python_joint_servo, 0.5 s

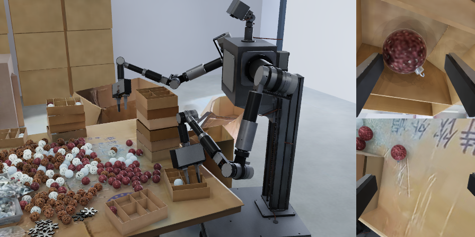R joints 153 -76 -87 -47 35 115 -33, 639 -331 185, -1 49 -87, 54 -73 -41, 70. L joints -106 -75 152 -116 -24 133 -6, 305 325 46, -17 37 -91, -90 -43 0, 48. Camera 531 1773 881, -10 -93 -34, -99 11 0
right.servo_j([2.663, -1.327, -1.517, -0.828, 0.618, 1.999, -0.578])
right.gripper.move(0.070)
left.servo_j([-1.844, -1.308, 2.651, -2.030, -0.425, 2.328, -0.096])
left.gripper.move(0.048)

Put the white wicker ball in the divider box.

left.servo_j([-1.930, -1.386, 2.528, -2.079, -0.483, 2.431, -0.040])
left.gripper.move(0.060)
